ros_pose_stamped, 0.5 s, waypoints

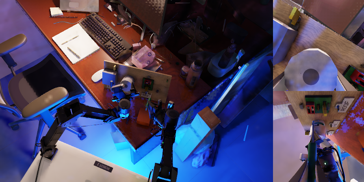R 385 -122 180, 58 78 -24, -34 -4 -94, 15. L 470 41 132, 95 31 -7, 31 -83 46, 71. Camera -153 -269 1244, 47 19 -86, 37 -93 0
right_pose: {position: {x: 0.3854, y: -0.1221, z: 0.1795}, orientation: {x: -0.710, y: 0.339, z: -0.117, w: 0.606}}
right_gripper: {position: 0.0148}
left_pose: {position: {x: 0.4697, y: 0.0414, z: 0.1317}, orientation: {x: 0.674, y: 0.283, z: 0.680, w: 0.054}}
left_gripper: {position: 0.0711}

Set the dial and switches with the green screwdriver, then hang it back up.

right_pose: {position: {x: 0.3839, y: -0.1233, z: 0.1837}, orientation: {x: -0.702, y: 0.338, z: -0.112, w: 0.617}}
right_gripper: {position: 0.0000}
left_pose: {position: {x: 0.4699, y: 0.0412, z: 0.1321}, orientation: {x: 0.674, y: 0.282, z: 0.680, w: 0.054}}
left_gripper: {position: 0.0298}
